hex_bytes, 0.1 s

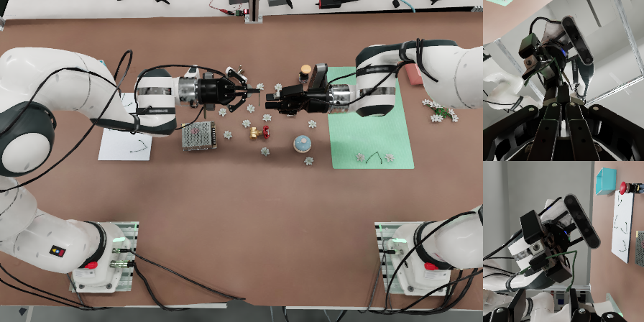R 61 764 452, -100 0 -2, 0 100 0, 46. L 22 752 482, 100 0 0, 0 -52 86, 3. Camera 1032, -3 94 33, 100 3 0

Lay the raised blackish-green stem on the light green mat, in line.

8068087FF80080080079B8078017FE800800800FFF
